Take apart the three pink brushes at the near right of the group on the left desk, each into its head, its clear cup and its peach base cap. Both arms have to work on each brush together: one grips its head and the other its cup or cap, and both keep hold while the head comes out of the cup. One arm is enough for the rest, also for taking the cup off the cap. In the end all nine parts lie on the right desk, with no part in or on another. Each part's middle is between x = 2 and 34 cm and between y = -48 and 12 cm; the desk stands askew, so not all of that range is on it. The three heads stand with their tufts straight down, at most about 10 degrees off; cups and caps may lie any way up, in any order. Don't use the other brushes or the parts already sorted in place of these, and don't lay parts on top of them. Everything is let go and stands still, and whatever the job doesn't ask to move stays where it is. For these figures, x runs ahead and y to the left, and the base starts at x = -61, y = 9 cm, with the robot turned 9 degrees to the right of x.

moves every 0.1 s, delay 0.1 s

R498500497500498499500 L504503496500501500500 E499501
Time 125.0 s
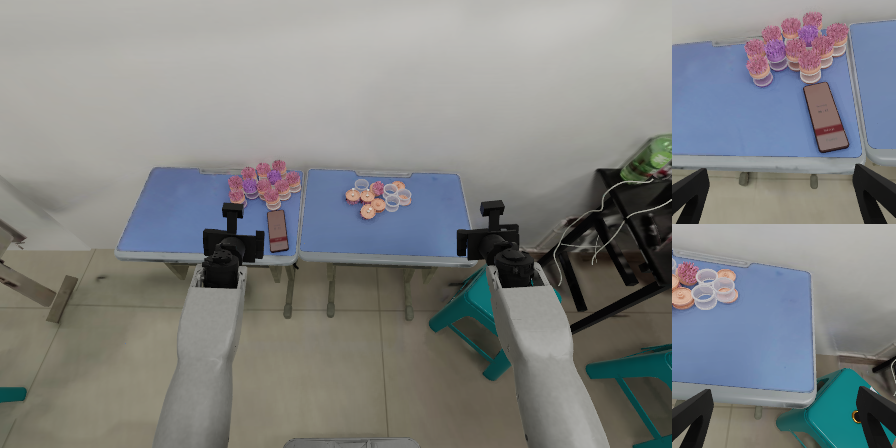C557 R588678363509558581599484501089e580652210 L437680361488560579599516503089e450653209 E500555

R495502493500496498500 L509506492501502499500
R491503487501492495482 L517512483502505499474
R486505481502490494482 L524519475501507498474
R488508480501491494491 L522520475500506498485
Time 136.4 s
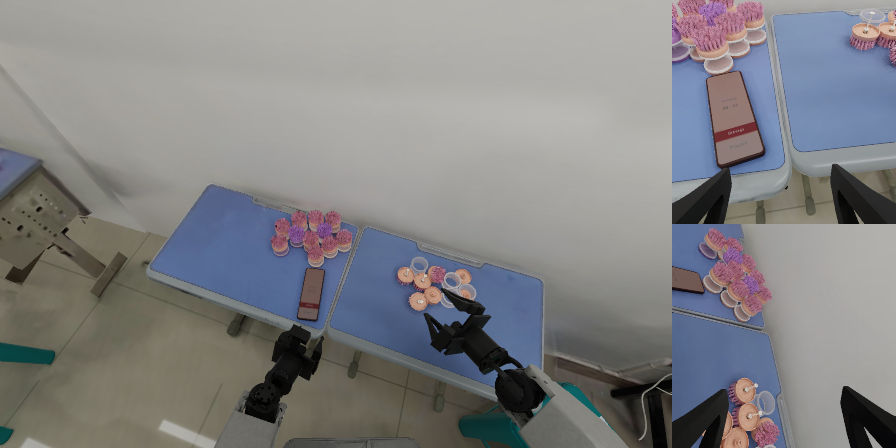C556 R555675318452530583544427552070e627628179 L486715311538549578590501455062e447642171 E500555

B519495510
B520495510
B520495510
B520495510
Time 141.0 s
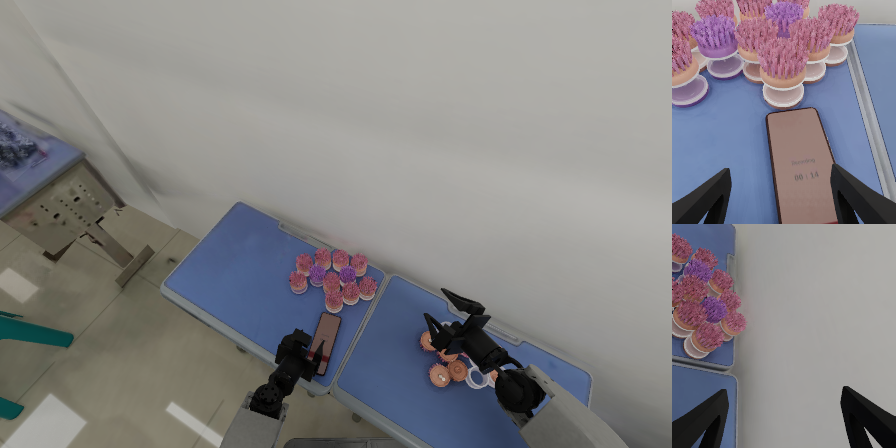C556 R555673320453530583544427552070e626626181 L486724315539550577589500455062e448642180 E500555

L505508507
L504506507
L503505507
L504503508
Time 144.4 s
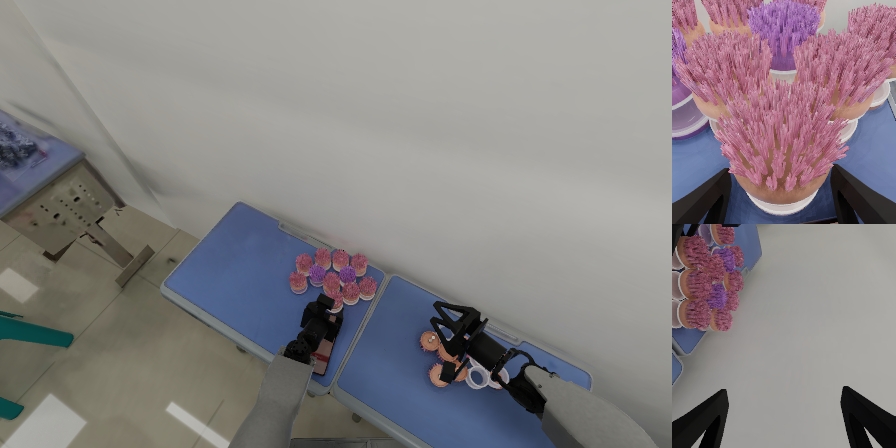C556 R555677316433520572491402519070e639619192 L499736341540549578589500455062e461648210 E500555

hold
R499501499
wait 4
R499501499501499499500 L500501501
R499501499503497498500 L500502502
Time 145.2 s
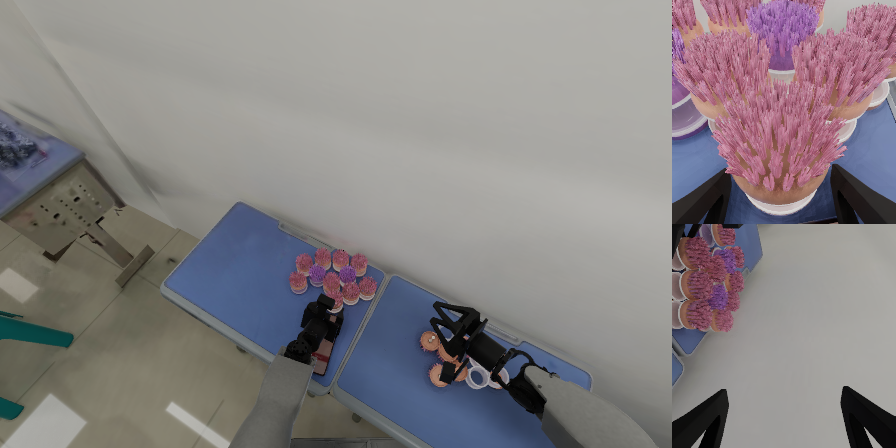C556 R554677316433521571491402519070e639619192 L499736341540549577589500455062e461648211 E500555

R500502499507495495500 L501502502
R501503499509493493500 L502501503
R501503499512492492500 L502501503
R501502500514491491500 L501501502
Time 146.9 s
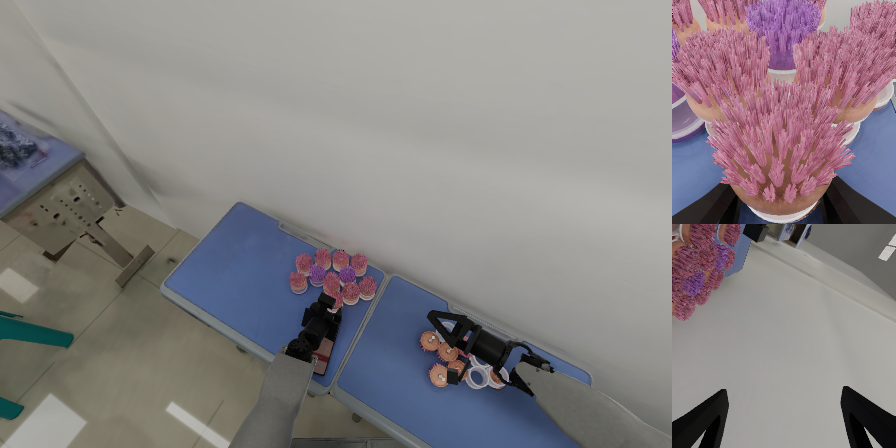C556 R553678315419510558467411469070e642619201 L500737342540549577589500455046e461648212 E500555

R499500501508496496500 L499496498
R498499502512495495500 L498493497
R498499504515494494500 L497489494
R498499505517494494500 L495489488
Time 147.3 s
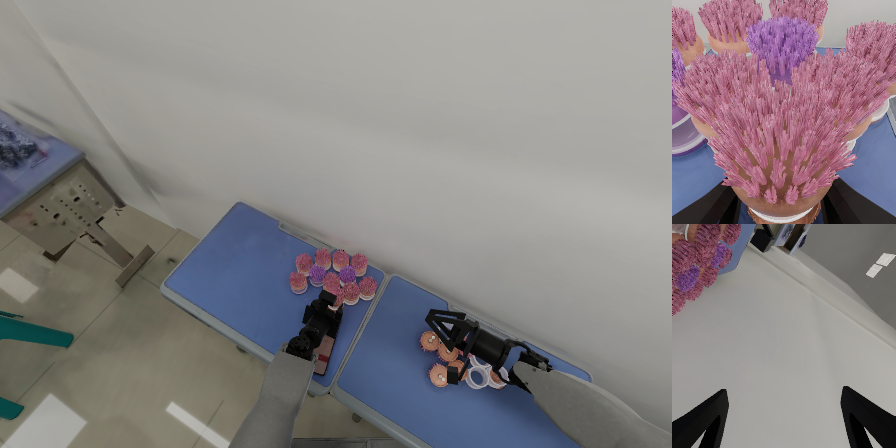C556 R552679315417507555464418456070e642619203 L500734343540548578589500455046e461648211 E500555

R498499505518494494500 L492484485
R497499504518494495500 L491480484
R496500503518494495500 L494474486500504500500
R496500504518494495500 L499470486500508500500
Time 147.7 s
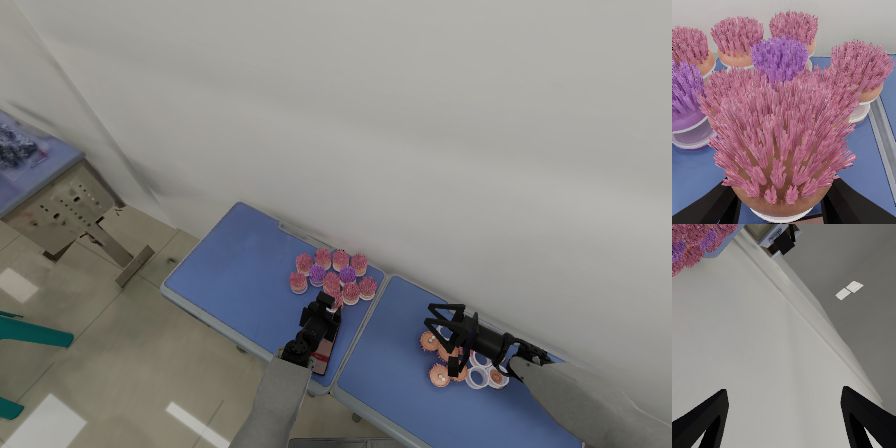C556 R551678316412501548463435433070e641621207 L499726339540549577589500454043e458648203 E500555

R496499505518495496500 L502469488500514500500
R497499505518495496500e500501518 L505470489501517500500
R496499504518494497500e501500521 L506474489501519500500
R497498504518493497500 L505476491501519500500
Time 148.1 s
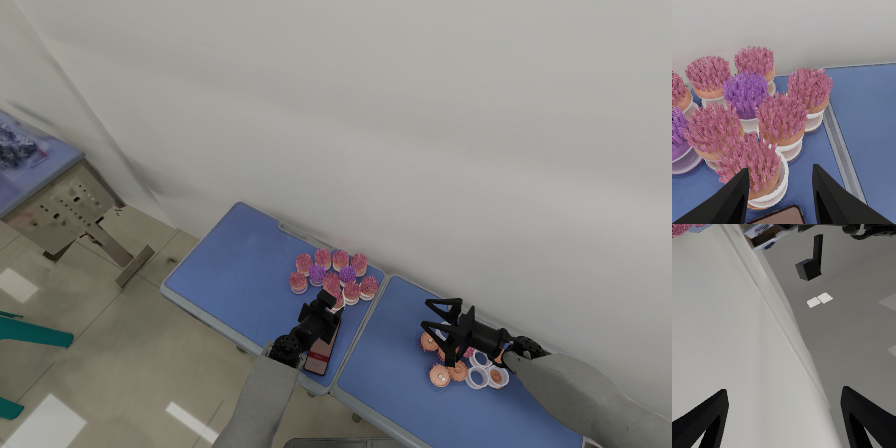C556 R549679316409495540466456417070e639623212 L502714334555548568578499437039e449647199 E500555

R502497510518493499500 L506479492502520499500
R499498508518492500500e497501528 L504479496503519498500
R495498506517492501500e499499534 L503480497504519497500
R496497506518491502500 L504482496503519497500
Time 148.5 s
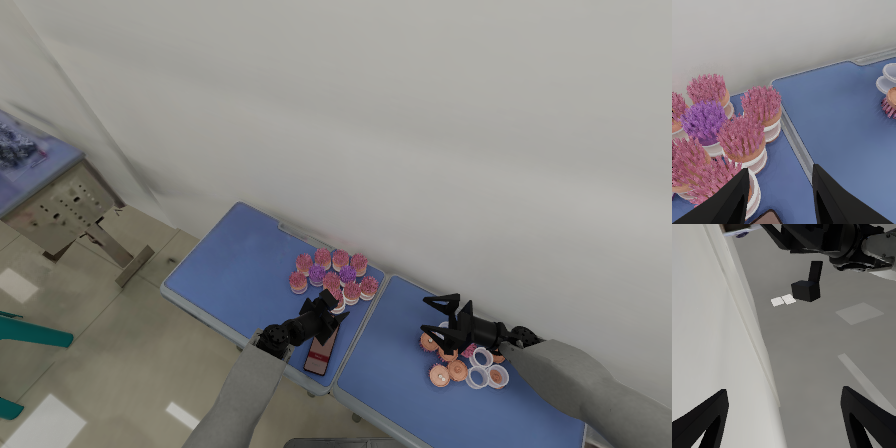C556 R548679315405488528476478406070e638623221 L506707329573545551557499418039e438645203 E500555

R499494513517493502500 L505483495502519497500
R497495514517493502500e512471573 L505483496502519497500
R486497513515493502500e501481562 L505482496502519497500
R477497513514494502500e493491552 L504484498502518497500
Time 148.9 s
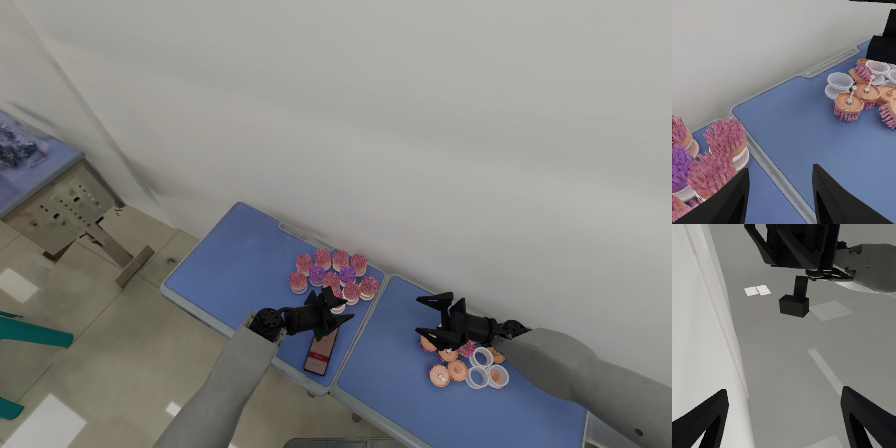C556 R545679316403482519483491402070e639620234 L510700326587540529532499405039e431644211 E500555

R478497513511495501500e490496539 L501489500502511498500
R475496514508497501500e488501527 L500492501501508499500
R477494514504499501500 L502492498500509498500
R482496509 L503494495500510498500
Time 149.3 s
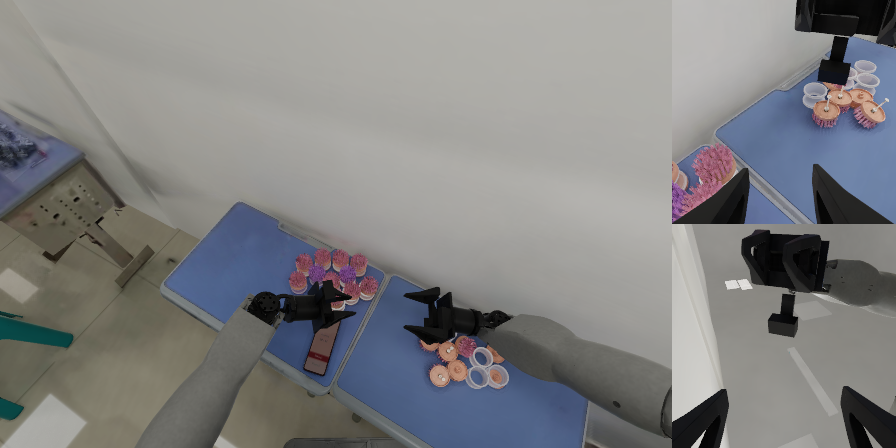C556 R538679319403480511488501401070e636619245 L512695325592537515516500401039e428643219 E500555

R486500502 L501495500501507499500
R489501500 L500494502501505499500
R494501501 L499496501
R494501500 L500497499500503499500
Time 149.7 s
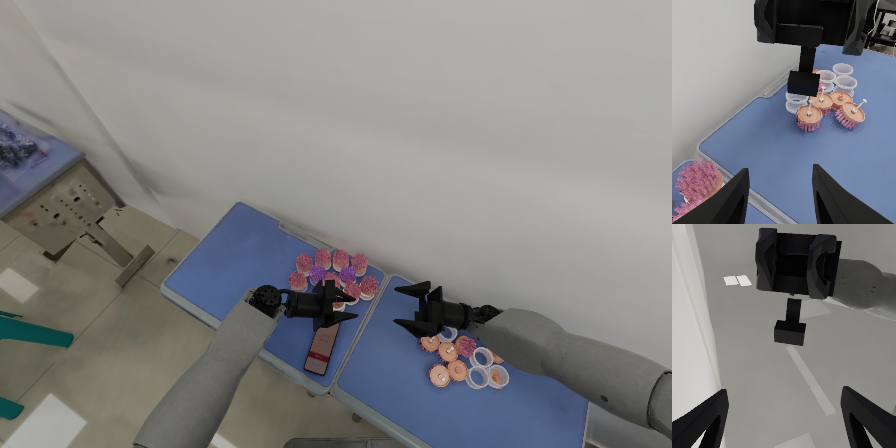C556 R534678321403479511488503401070e634620247 L513693324593535506507500400039e428643222 E500555

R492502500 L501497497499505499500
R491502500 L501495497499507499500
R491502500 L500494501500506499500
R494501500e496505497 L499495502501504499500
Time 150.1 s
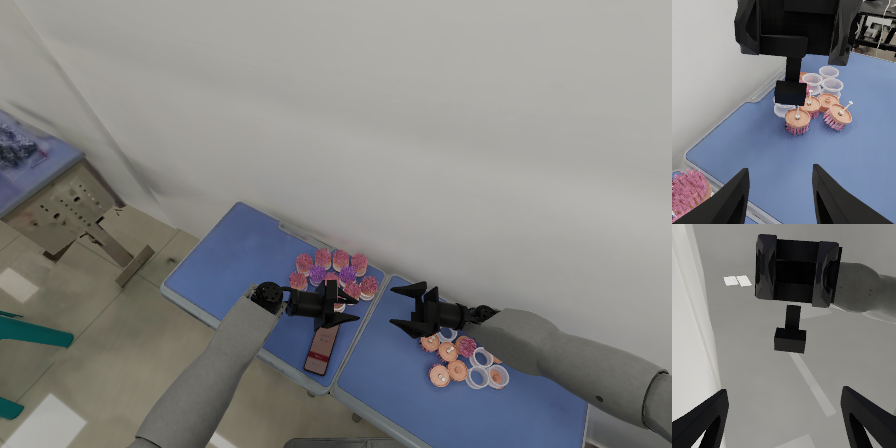C556 R531678321403479511488503401070e633621247 L514692322594534499499499400039e428642224 E500555

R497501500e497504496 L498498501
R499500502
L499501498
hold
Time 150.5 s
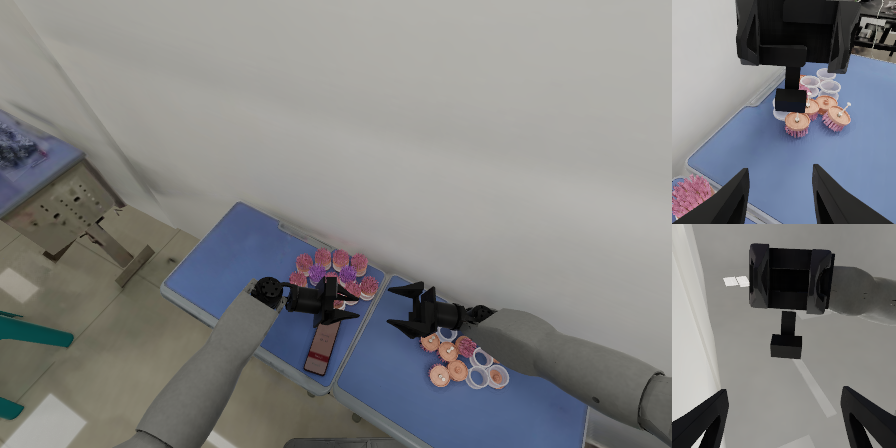C556 R530679321403479511488502401070e632622247 L514690323594533497497500400039e428642226 E500555

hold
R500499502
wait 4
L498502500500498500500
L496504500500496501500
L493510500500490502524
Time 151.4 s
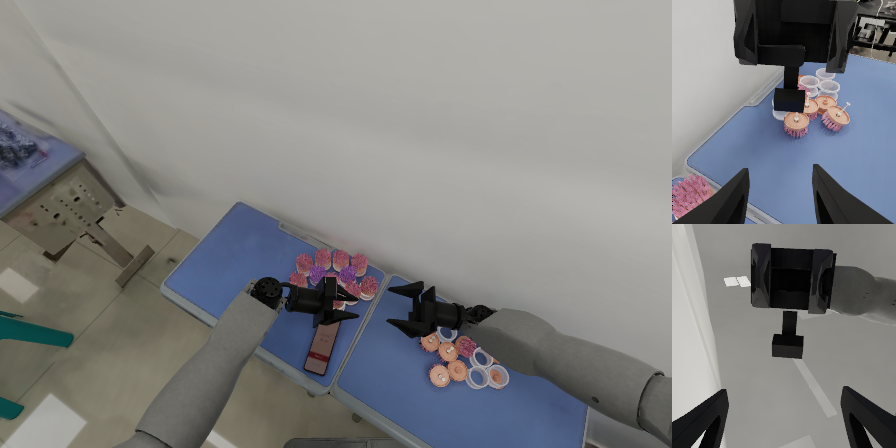C556 R530679321403479511488502401070e632622246 L514691323594533498498500400039e427642225 E500555

L489516497499486502524
L487523493498483503514
L486526491498482503500
L487525490498481503500
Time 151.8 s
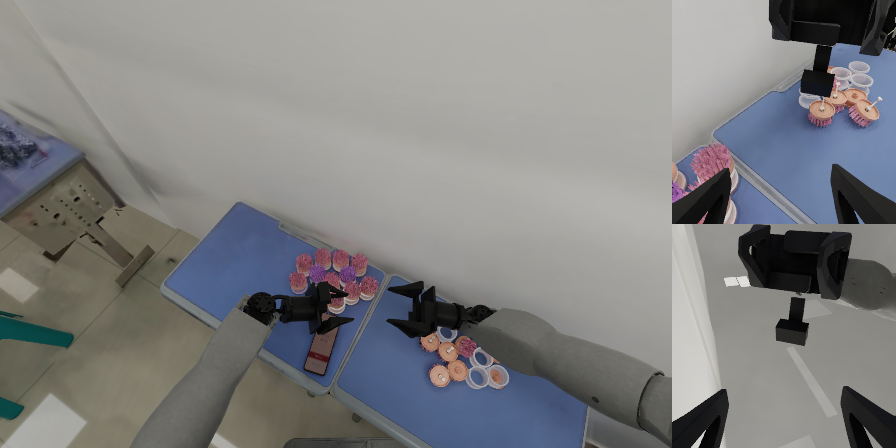C556 R530679321403479511488502401070e632622246 L509696324592536518519501402062e427643217 E500555

L487523492498480503500
L489522493498480503500
L490522492498481502500
L490523492498481502500
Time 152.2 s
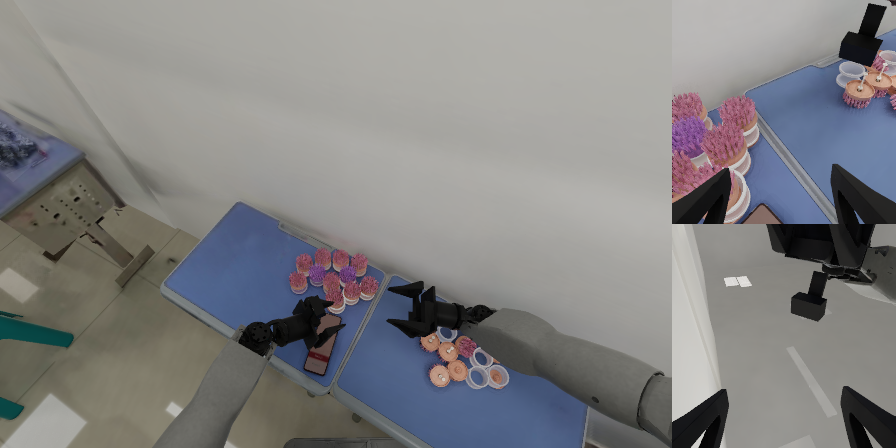C556 R530679321403479511488502401070e632622246 L502705323581540542546501411062e430643203 E500555

L489523493497480502500
L489522494497480502500
L490522493497480501500
L489522494497480501500
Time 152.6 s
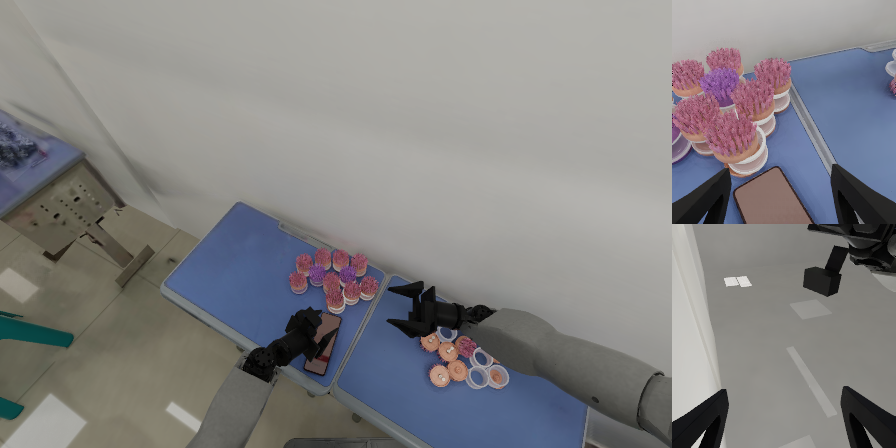C556 R530679321403479511488502401070e632622247 L496713322565544562569501427062e437643193 E500555

L489522494497480501500
L492523495497483501500
L495520497497486501500
L498513499498491501500
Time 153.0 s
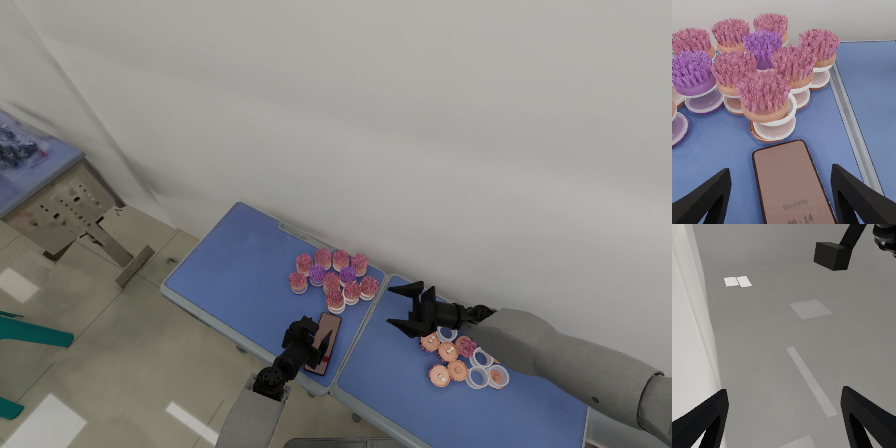C556 R530679321403479511488502401070e632622247 L491721321547547575585500447062e446644187 E500555

L500509503499495500500
L502508506499497500500
L500509507499497501500
L500503508
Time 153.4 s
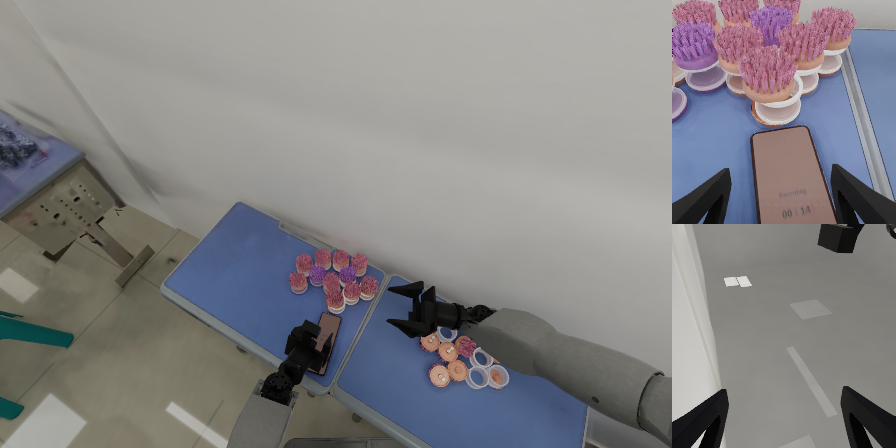C556 R530679321403479511488502401070e632622247 L491726321541549577588499453062e451644187 E500555

L503501509
L503502508
L503504508
L502502507
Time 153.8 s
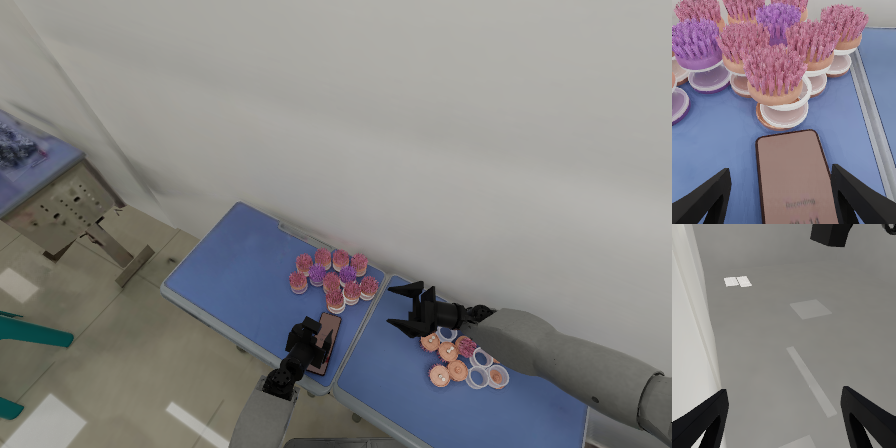C556 R530679321403479511488502401070e632622247 L491727323540550577589500454062e452645189 E500555

L502501505
L502500504
L502501503
L502500502
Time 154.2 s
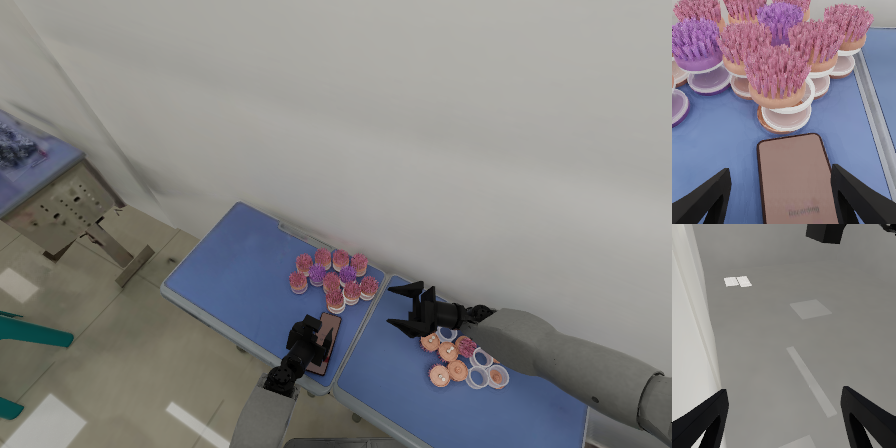C556 R530679321403479511488502401070e632622247 L491728324540550577589500454062e453645190 E500555

L502499502
L501499502
L501499502
L501499502
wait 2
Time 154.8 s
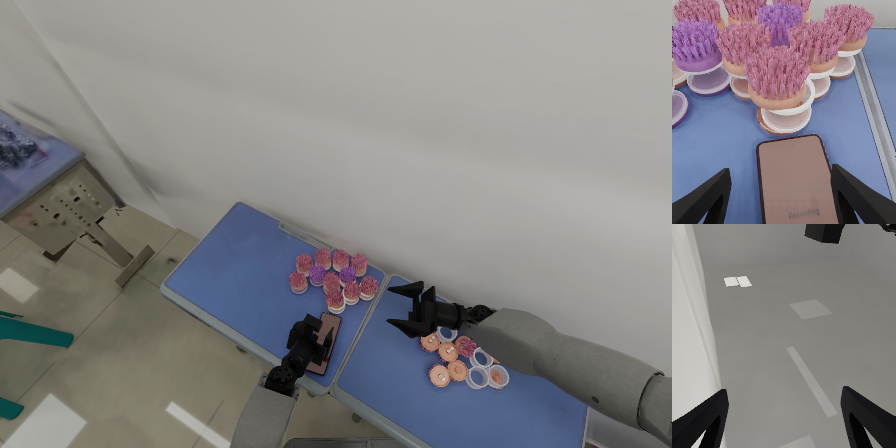C556 R530679321403479511488502401070e632622247 L492728325540549577589500454062e453646191 E500555

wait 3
L502502502
L504503505
L509507512
L512509518
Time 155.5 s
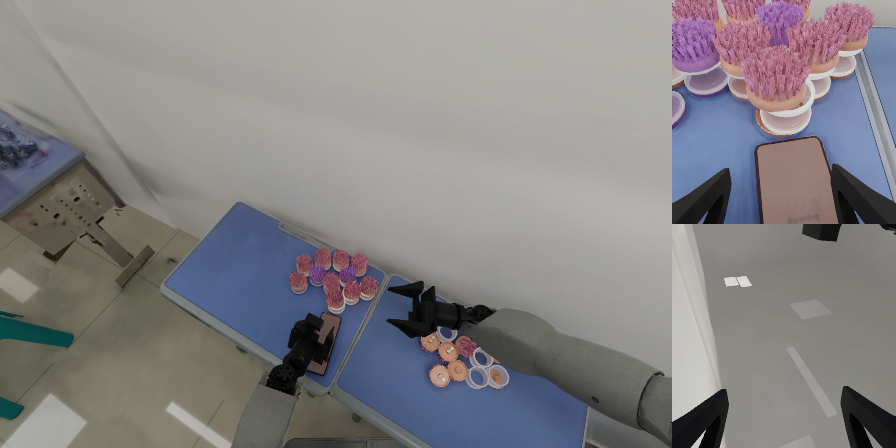C556 R530679321403479511488502401070e632622247 L493729326540550577589500454062e454646193 E500555

L514510523
L513507523
L509505517
L506505512
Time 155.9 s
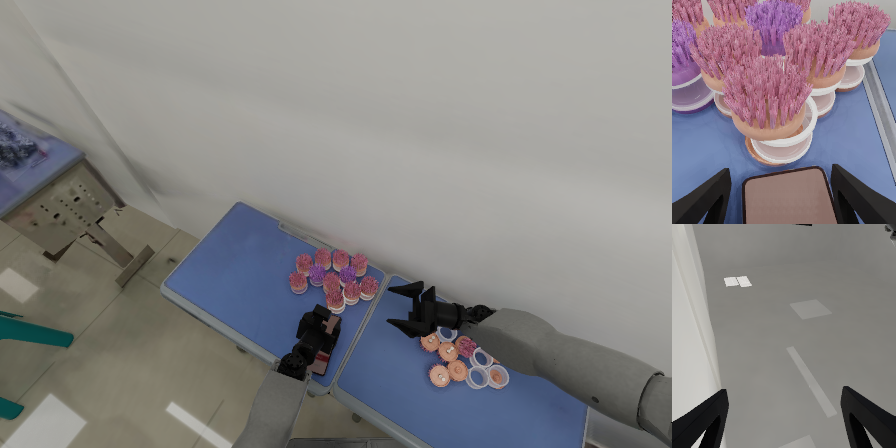C556 R530679321403479511488502401070e632622247 L497732334540549577589500454062e458648201 E500555

L505506510
L505507509
L505504507
L504502508
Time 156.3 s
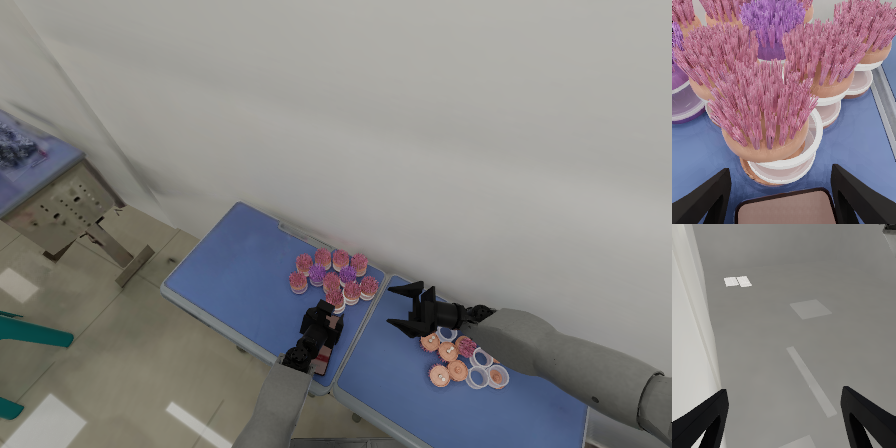C556 R530679321403479511488502401070e632622247 L499735337540550577589500454062e460648206 E500555

L503503507
L503504506
L503503505
L502502504
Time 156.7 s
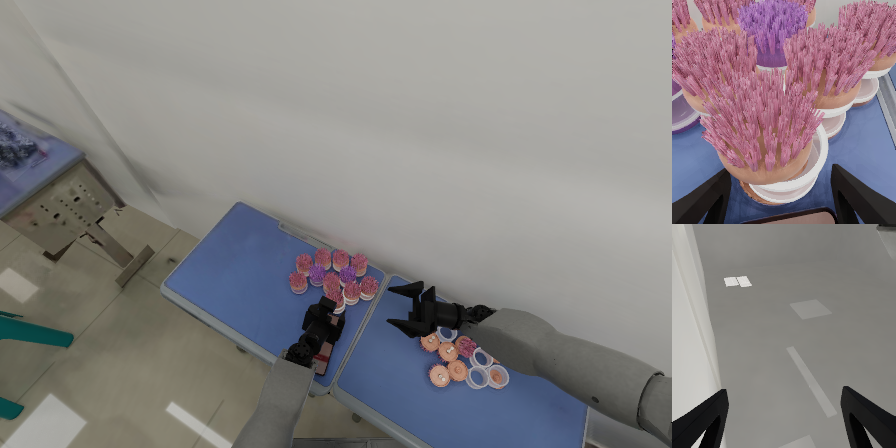C556 R530679321403479511488502401070e632622247 L500736340540550577589500454062e461648209 E500555

L501502503
L501502502
hold
hold
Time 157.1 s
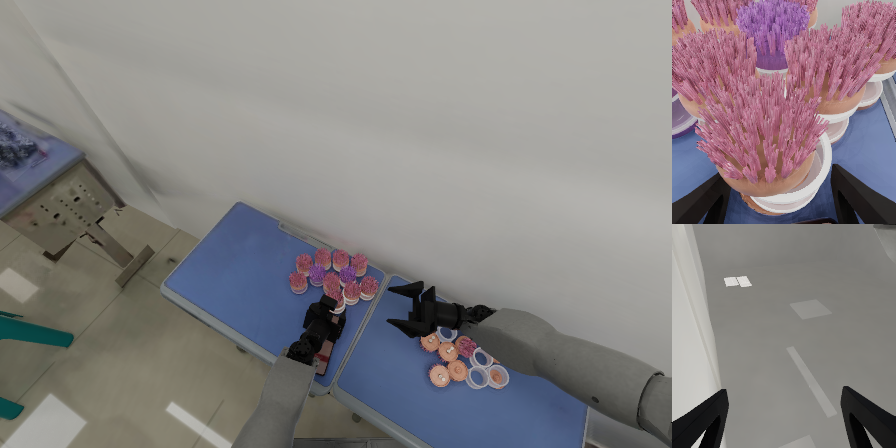C556 R530679321403479511488502401070e632622247 L501736341540550577589500454062e461648210 E500555

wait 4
L501501501
L501502502
L502502503
L502501503
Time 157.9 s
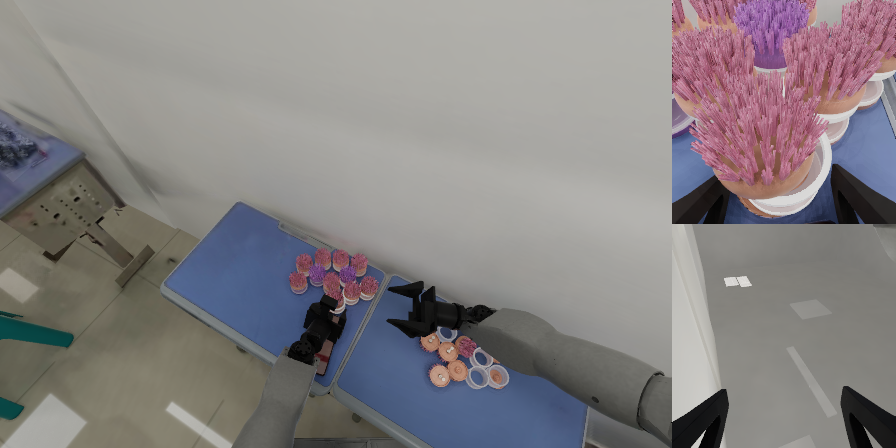C556 R530679321403479511488502401070e632622247 L501737341540550577589500454062e462648211 E500555

L502501503
L501500501500500500478
L501500500500499500478
L500500500500500500487
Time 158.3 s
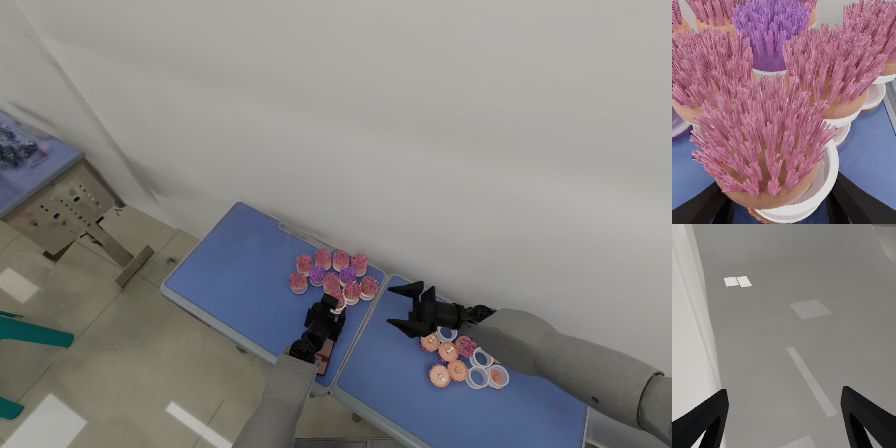C556 R530679321403479511488502401070e632622247 L501737342539549578589500455049e462648212 E500555

L501500499500500499495
L500501499500500500494
L500501499500500500494
L500501499500500500504
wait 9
L500499500
L500498500
L499496499
L498493500
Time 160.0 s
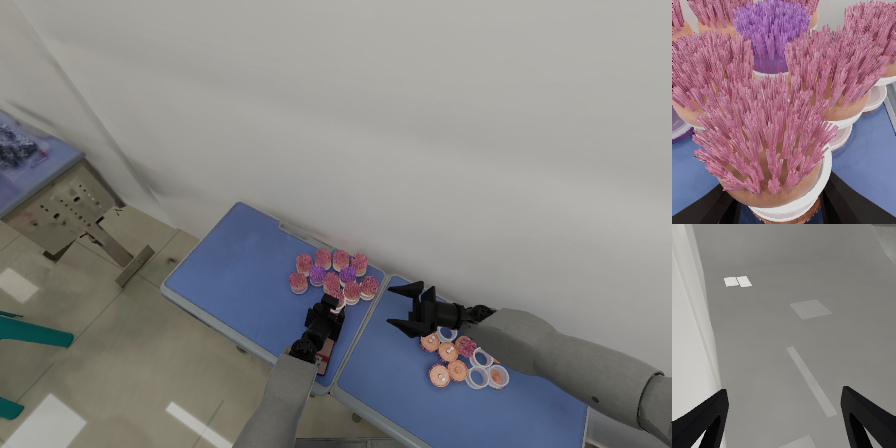C556 R530679321403479511488502401070e632622247 L502736342539549578589500455046e462648212 E500555

L497493498
L497495496
L497497496
L497499497
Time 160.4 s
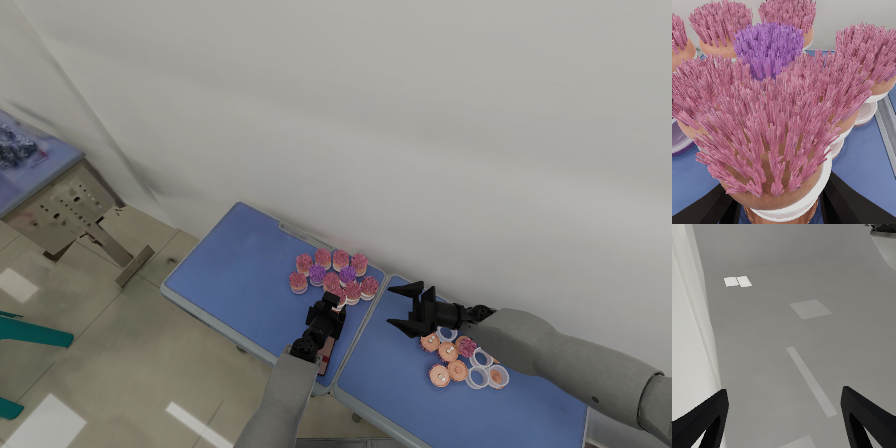C556 R530679321403479511488502401070e632622247 L503733342539548578589500455046e462648210 E500555

L497500499
L497500499
L497501500
L497501499
L497501499
L497501499
L497501499
L497501499
L498501500
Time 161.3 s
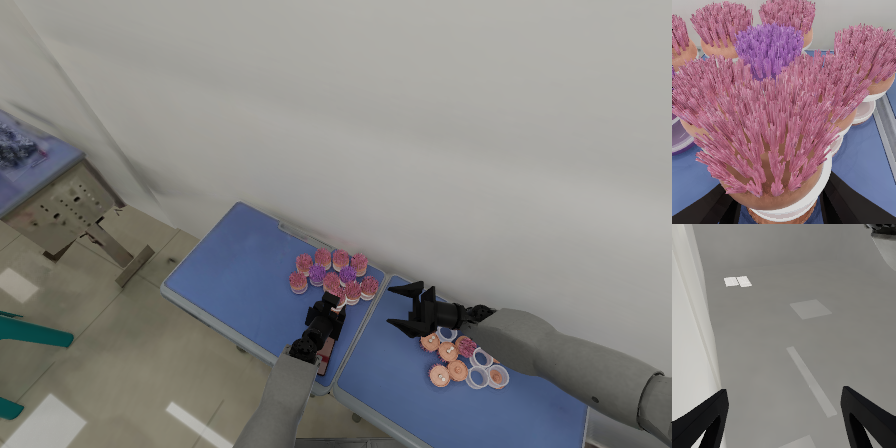C556 R530679321403479511488502401070e632622247 L502733342539548578589500455046e462648209 E500555

hold
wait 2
L500499500
hold
L499496499
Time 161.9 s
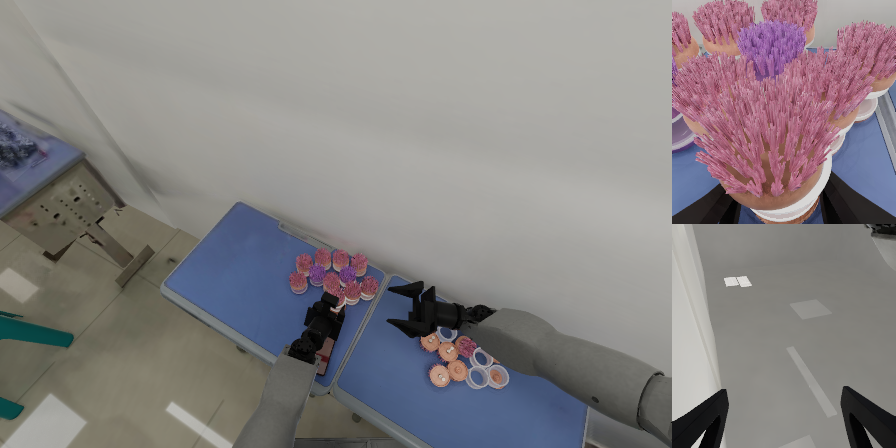C556 R530679321403479511488502401070e632622247 L502733342539549578589500455046e462648209 E500555

L498494497
L495490494
L493487491
L492481489
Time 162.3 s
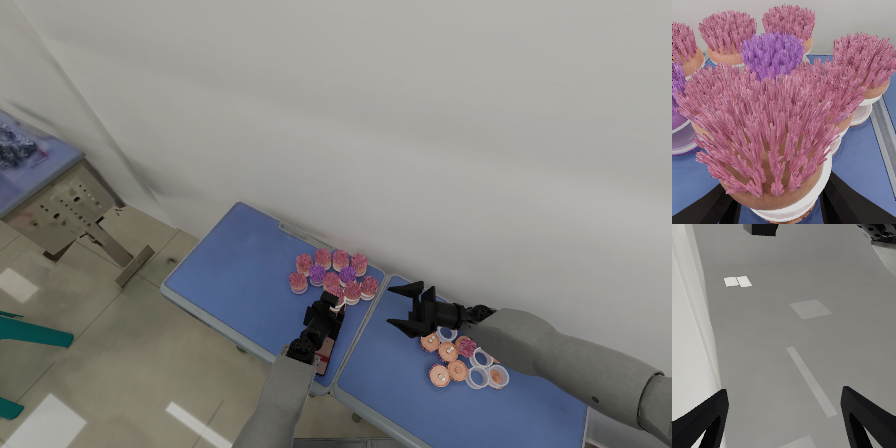C556 R530679321403479511488502401070e632622247 L501729341539549578589501455046e460648206 E500555

L492478488
L497474487500505500500
L500473488500509500500
L502474490500513500500
